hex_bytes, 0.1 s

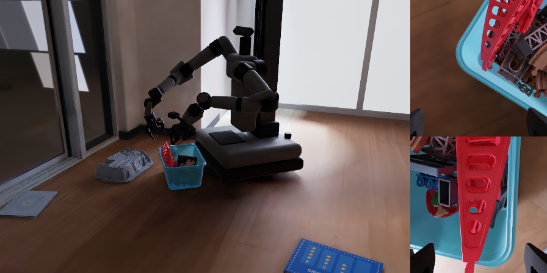R -251 678 1858, 39 92 -6, -91 37 -19, 62. L -129 614 1625, -36 87 35, 71 1 71, 72. Base. Camera 908, 0 34 94, 100 0 0

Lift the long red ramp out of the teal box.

80B80680E7F88047F9515800800800800800800360800800800
